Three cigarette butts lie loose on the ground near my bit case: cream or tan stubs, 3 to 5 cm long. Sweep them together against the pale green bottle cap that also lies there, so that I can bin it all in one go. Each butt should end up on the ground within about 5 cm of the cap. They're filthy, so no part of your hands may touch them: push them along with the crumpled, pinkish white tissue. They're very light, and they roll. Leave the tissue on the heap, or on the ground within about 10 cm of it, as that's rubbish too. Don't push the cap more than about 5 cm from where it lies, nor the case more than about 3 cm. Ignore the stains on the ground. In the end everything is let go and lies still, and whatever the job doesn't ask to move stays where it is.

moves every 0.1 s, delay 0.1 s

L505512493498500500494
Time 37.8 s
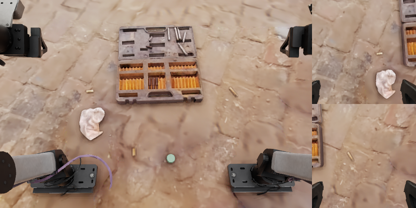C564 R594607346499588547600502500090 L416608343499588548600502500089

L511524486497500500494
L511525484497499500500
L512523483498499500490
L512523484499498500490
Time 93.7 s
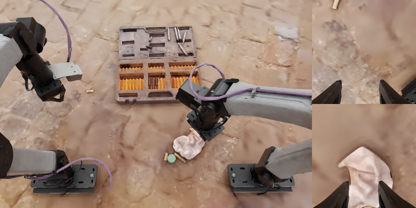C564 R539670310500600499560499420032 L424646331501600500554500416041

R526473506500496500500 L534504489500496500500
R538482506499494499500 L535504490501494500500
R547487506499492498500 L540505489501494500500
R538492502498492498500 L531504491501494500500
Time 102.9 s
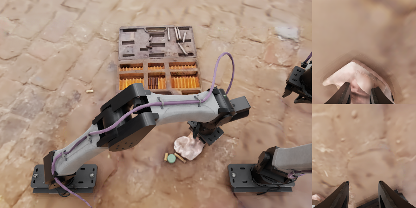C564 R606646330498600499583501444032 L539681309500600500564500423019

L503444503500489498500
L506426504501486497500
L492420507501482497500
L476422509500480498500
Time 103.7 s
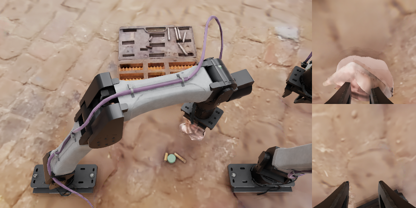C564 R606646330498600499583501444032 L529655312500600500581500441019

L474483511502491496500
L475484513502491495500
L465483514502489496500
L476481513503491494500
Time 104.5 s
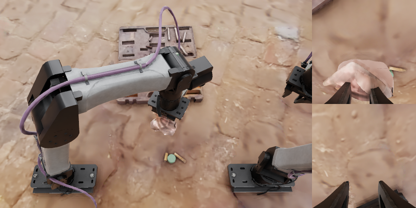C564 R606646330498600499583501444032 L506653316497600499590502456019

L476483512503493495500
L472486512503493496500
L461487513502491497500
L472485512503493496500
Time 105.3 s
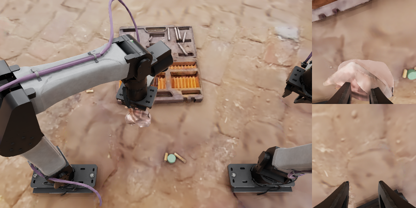C564 R606646330498600499583501444032 L484651322498600498596502473019

L472488512503495497500
L470490514502495498500
L462491518502493498500
L471490514502495498500
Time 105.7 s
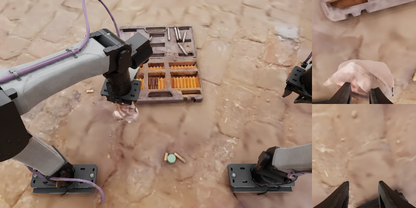C564 R606646330498600499583501444032 L475650325499600499598501479019

L473491514502496498500
L471492516502496498500
L463494521502494499500
L472493516502496499500
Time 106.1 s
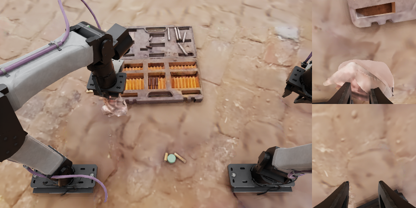C564 R606646330498600499583501444032 L463650331499600498599501489018

L476493517503497499500
L474495521503496499500
L467497528503494499500
L475497524503496499500
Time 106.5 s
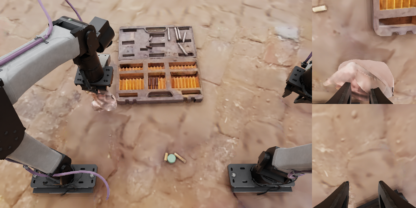C564 R606646330498600499583501444032 L453650336499600498600501497018

L478498527503497499500
L478496531504496499500
L471496538505494499500
L478496531504496499500
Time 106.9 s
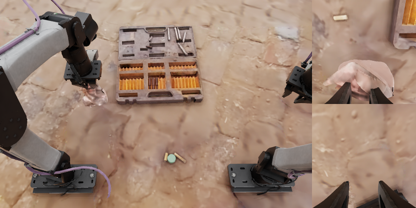C564 R606646330498600499583501444032 L444652342499600497600501504018

L479498531504496499500
L478501532504496499500
L472503538504494499500
L479501531504495500500
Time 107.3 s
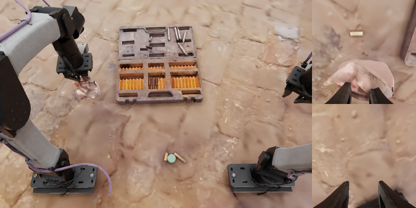C564 R606646330498600499583501444032 L436654349500600497599501511018

L485506532504496500500
L489512533504496500500
L487519540504494500500
L488515533505494500500
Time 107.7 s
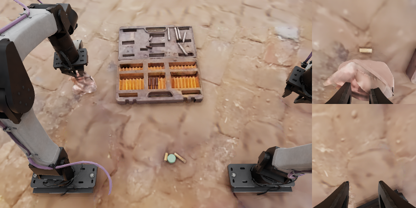C564 R606646330498600499583501444032 L432657356500600496599501516018

L489514534505494500500
L489514536506493500500
L487520542505491500500
L489516533504492500500
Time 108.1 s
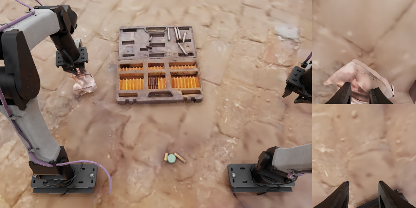C564 R606646330498600499583501444032 L428666365500600496598501521018

L489515534504492500500
L489512534505493500500
L488512537505493500500
L488513531504493500500
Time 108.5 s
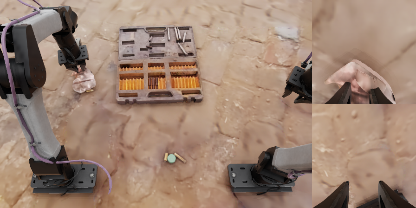C564 R606646330498600499583501444032 L425674373500600497596501527018

L492507522504495500500
L493502520504496500500
L494499521503497500500
L493500522503497500500
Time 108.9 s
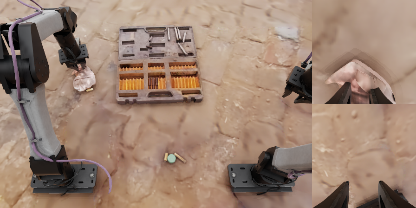C564 R606646330498600499583501444032 L424678377500600498595501530018

L492501518502497500500
L493500512
L493499512
L494499512
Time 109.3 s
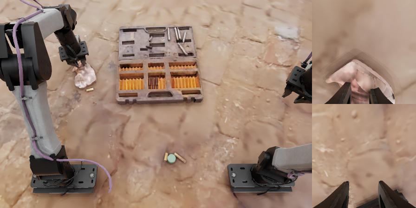C564 R606646330498600499583501444032 L422679382500600500595500531018

L493499511
L494499508
L495498506
L496497504
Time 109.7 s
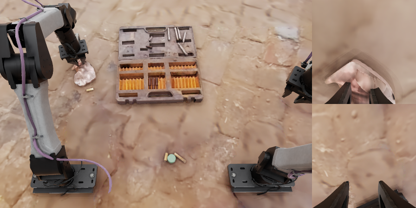C564 R606646330498600499583501444032 L421680385500600500595500532018

L497496504
L496496504
L496496504
L497497503
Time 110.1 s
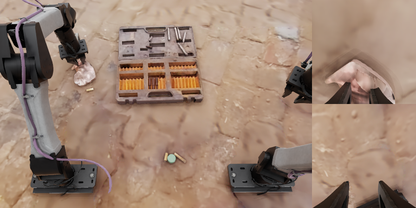C564 R606646330498600499583501444032 L421680385500600500595500532018

L498499501
hold
hold
hold
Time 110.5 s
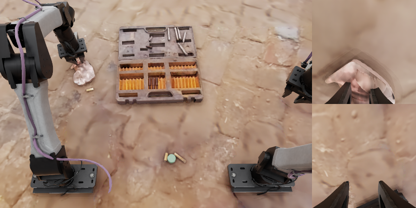C564 R606646330498600499583501444032 L420679386500600500595500532018

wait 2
L508499489
L516499478
L523498466
L528492461501501500500
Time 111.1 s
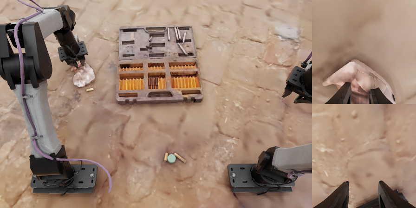C564 R606646330498600499583501444032 L421681382500600499594500534018

L528493468
L527492472504501500500
L526492473505500500500
L524492473504500500500
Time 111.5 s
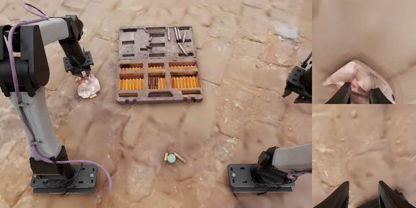C564 R606646330498600499583501444032 L429681369499600496594502533018

L522492470504494500500
L519492469505489499500
L515492469505486499500
L517492469505484499500
